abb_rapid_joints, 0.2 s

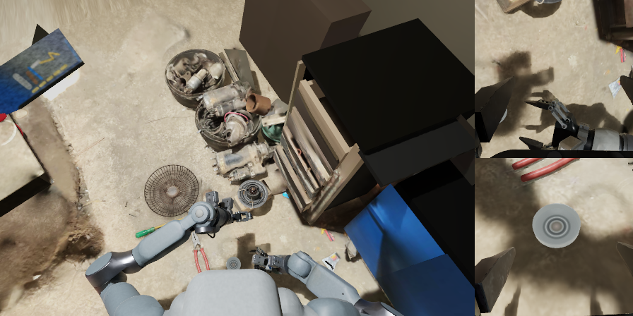R joints -68 46 -17 95 1 -6 -31, 227 -37 82, 13 69 -71, 98 -18 0, 92. L joints 31 -53 26 -112 -131 26 -66, 377 -26 280, 16 -46 -87, 3 -88 47, 92. Camera 56 -19 1521, 44 0 -90, -3 -100 -2
T_ROB_R: MoveAbsJ [-68.4,46.2,-17.4,94.8,1.1,-6.2,-30.7], vmax, fine, tool0;
T_ROB_R: g_MoveTo 92.2;
T_ROB_L: MoveAbsJ [31.0,-53.1,26.4,-112.3,-130.9,25.9,-66.0], vmax, fine, tool0;
T_ROB_L: g_MoveTo 92.5;

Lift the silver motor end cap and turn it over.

T_ROB_R: MoveAbsJ [-65.6,48.8,-19.7,93.2,-1.0,-8.6,-33.0], vmax, fine, tool0;
T_ROB_R: g_MoveTo 93.4;
T_ROB_L: MoveAbsJ [30.2,-49.3,24.9,-114.7,-140.6,24.9,-67.3], vmax, fine, tool0;
T_ROB_L: g_MoveTo 93.0;
